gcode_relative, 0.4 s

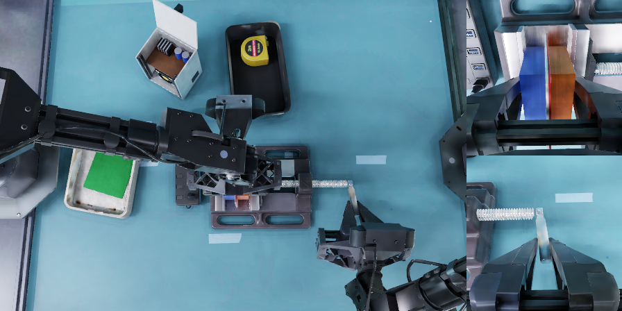R -88 -195 47, 83 -2 -56, -3 -100 0, 10. L -42 21 68, 0 0 -100, -2 -100 0, 44. Camera -152 4 806, 22 3 -98, 0 -100 -3

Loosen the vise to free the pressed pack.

T1 G91 G1 X0.3 Y0.0 Z-1.0 A-0.2 B-0.5 C0.2 S0.0
T2 G91 G1 X0.0 Y0.0 Z0.0 A0.0 B0.0 C0.0 S1.8
